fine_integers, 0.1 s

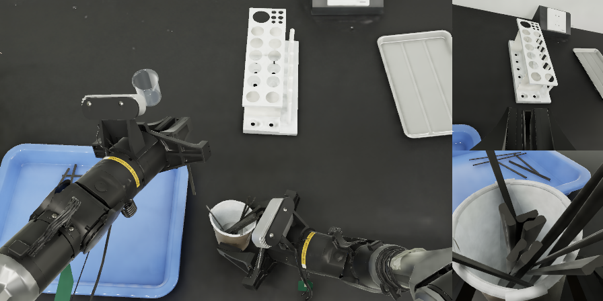R 311 22 44, 37 83 -41, 91 -41 -2, 54. L 388 103 233, 81 -35 -47, -21 -92 32, 3. Camera 5 -3 862, 48 5 -87, 4 -100 -4
31138,2236,4398,-18770,-11933,-12061,5441,38789,10302,23318,24038,-372,13271,299

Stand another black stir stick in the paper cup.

31136,2232,4387,-18774,-11931,-12060,5360,37403,5544,25794,21923,-3434,14899,100
